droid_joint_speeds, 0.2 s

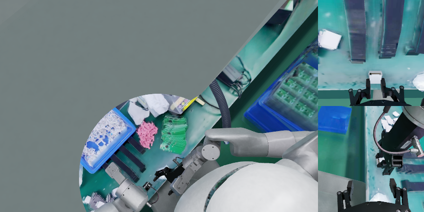R joints -7 33 -53 -118 -20 14 46, 127 95 58, -9 80 -59, 95 25 20, 71. L joints -60 60 113 -132 -142 -9 66, 144 180 22, -9 -2 -100, 31 -95 0, 20. Camera 184 81 1032, 21 -14 -97, -55 -83 0

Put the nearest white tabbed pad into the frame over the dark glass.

[0.00, 0.00, 0.00, 0.00, 0.00, 0.00, 0.00, 0.00, 0.03, -0.02, 0.02, 0.03, 0.03, -0.01, -0.02, 0.77]
